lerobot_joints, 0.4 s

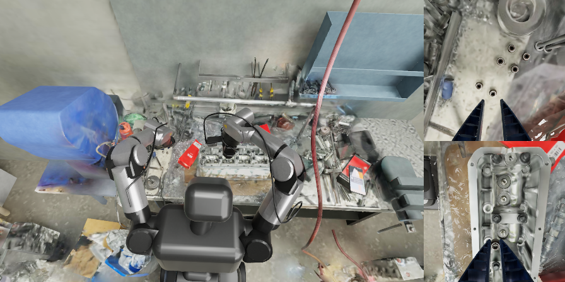R joints 36 -164 -62 -86 38 -77 40, 387 -99 207, 0 12 -99, 100 6 1, 12. L joints 43 171 29 -86 -38 -41 -137, 491 244 59, 24 9 -97, 38 -93 1, 20. Camera -169 -48 1207, 53 2 -85, 5 -100 1
{"right_j1.pos": 35.8, "right_j2.pos": -163.7, "right_j3.pos": -61.8, "right_j4.pos": -85.8, "right_j5.pos": 37.6, "right_j6.pos": -76.8, "right_j7.pos": 40.3, "right_grip.pos": 12, "left_j1.pos": 43.4, "left_j2.pos": 171.2, "left_j3.pos": 29.4, "left_j4.pos": -86.1, "left_j5.pos": -38.0, "left_j6.pos": -41.1, "left_j7.pos": -136.8, "left_grip.pos": 20}

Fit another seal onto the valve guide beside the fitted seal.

{"right_j1.pos": 35.0, "right_j2.pos": -153.5, "right_j3.pos": -48.4, "right_j4.pos": -79.6, "right_j5.pos": 37.4, "right_j6.pos": -80.5, "right_j7.pos": 21.3, "right_grip.pos": 0, "left_j1.pos": 43.4, "left_j2.pos": 171.2, "left_j3.pos": 29.4, "left_j4.pos": -86.1, "left_j5.pos": -38.0, "left_j6.pos": -41.1, "left_j7.pos": -136.8, "left_grip.pos": 20}
